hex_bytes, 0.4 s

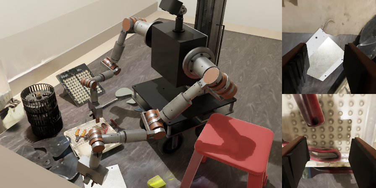R -316 1240 1497, -2 100 -2, -53 1 85, 42. L -256 1129 880, -25 96 12, -88 -28 39, 35. Base. Camera 1386, 0 56 83, 100 0 0

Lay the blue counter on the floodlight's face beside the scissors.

5D6D9B8218187D076E6B1800800800800800800837800800800
